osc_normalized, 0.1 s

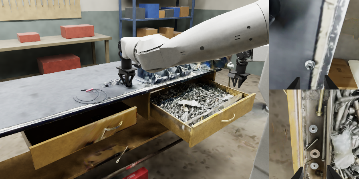R 429 -340 -13, 0 1 -100, 100 1 0, 27. L 716 320 61, 0 -1 -100, -98 -18 0, 28. Camera -175 888 479, 75 -52 -40, -57 -82 0

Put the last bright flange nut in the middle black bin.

[0.000, 0.000, 0.000, 0.000, 0.000, 0.000, 0.41, -0.001, 0.030, -0.025, 0.000, 0.000, 0.000, 0.36]
